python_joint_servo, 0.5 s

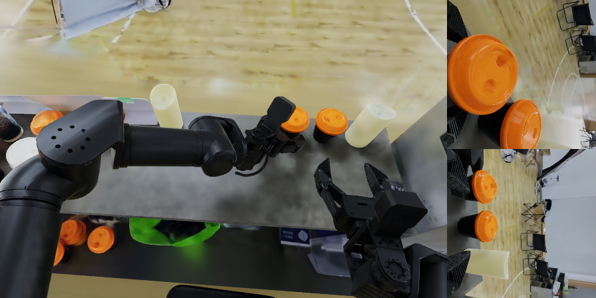R joints -7 -81 33 -154 -74 0 -70, 437 -227 169, 96 -4 -27, -4 -100 0, 78. L joints 89 165 65 -84 106 2 30, 607 -139 29, 68 -51 -53, -60 -80 0, 78. Camera 159 12 665, 48 6 -87, 12 -99 0
right.servo_j([-0.129, -1.411, 0.581, -2.688, -1.285, -0.006, -1.217])
right.gripper.move(0.078)
left.servo_j([1.545, 2.880, 1.138, -1.473, 1.851, 0.038, 0.531])
left.gripper.move(0.078)

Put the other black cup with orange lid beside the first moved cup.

right.gripper.move(0.079)
left.servo_j([1.422, 2.658, 1.175, -1.885, 1.901, 0.045, 0.739])
